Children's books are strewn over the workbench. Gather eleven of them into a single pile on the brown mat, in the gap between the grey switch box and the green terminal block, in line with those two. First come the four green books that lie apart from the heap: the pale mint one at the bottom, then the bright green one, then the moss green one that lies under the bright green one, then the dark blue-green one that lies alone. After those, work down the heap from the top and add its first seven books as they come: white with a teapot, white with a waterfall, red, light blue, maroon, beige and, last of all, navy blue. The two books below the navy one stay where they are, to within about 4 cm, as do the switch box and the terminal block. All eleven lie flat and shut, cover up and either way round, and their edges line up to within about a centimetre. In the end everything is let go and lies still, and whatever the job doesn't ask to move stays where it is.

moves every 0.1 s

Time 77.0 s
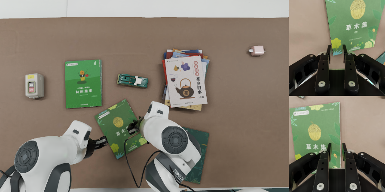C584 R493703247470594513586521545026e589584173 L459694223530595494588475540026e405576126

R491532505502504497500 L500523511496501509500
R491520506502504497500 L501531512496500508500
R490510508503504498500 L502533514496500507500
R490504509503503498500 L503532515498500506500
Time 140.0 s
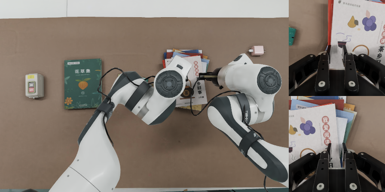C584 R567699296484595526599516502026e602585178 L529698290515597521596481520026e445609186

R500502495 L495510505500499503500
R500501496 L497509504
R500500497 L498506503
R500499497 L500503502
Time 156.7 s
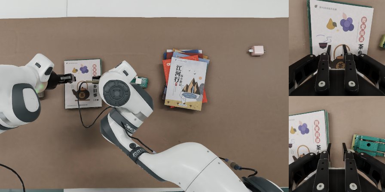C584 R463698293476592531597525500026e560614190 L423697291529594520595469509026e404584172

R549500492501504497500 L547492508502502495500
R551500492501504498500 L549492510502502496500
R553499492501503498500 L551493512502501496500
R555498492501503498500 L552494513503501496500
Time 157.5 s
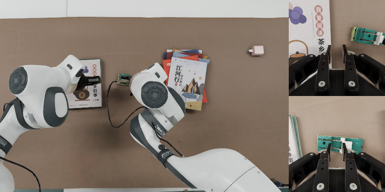C584 R490698292480593532597523493026e572599186 L450695288533593517594465504026e409584172

R554498491500502500500 L552502520503502499500
R554497491 L552502520503502499500
R553497491500502500500 L552502520503502499500
R552496491 L553502519503502499500
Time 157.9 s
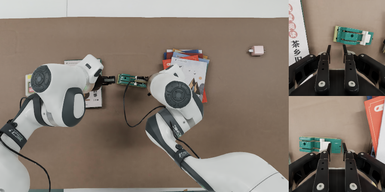C584 R507698292481593531597523490026e580593182 L467695289534593516594465501026e413587175

R551496491501502500500 L553501519503502499500
R551496491501502500500 L554501519503502499500
R551496491500502500500 L554501519503502499500
R551496492500502500500 L555502519503501499500
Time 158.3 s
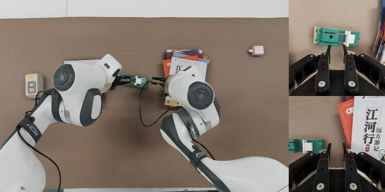C584 R522698291482594530596523487026e586589179 L481695289534593515594466498026e418589178

R551496493500502500500 L556502519503501498500
R550496493501502500500 L556502519502502498500
R550496493501502500500 L556502519502502499500
R550496493501502499500 L556502518
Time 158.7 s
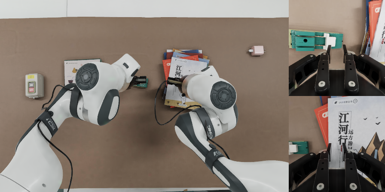C584 R536698290483594530596523484026e591585176 L496695289534593516594466496026e423593181

R549496493501502499500 L556502517501502500500
R549496494501503499500 L556503515501502501500
R548497494501503499500 L555504515501502503500
R543497495 L548505516501501503500
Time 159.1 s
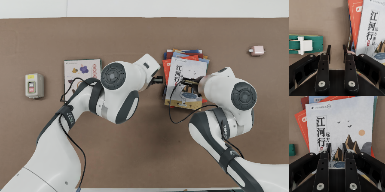C584 R551698289485594529596522480026e595583173 L511696290532593515595469493026e429598184

R538499495500502499500 L544506516501501504500
R532500496500502498500 L538507516501500504500
R527500496 L533507516501500504500
R522500496 L527506516501500503500
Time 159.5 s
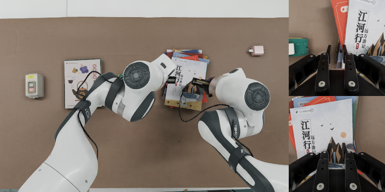C584 R560699288486595529595520478026e597582171 L521697290528595515596473492026e435603187

R518500497501500498500 L523506515501500503500
R516500497 L519507515501500503500
R514500498501500498500 L517507514501500503500
R513500499 L516506513501500503500
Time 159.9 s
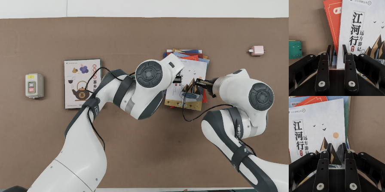C584 R564700288487595528595519477026e598582171 L525698291524596515597477492026e439607188

R512499499501500498500 L515506512
R510500500 L512507511501499503500
R508502500501500497500 L510508511501499504500
R507502500501500497500 L508508511501499504500
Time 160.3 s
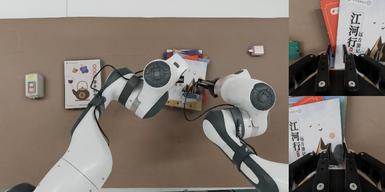C584 R565701287488595528595519476026e598582171 L526699291520597515598481492026e441610189

R506502501501500497500 L508507511501499503500
R505501501501500497500 L507506510
R505500502501500497500 L506505510
R505500502501500497500 L506504510
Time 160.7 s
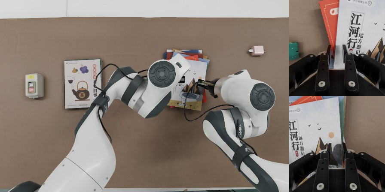C584 R566701287488595527595519476026e598582171 L527700291518597515598483493026e443611189

R504500502501500497500 L505503509
R503500502 L506503509
L506503508
L505502506
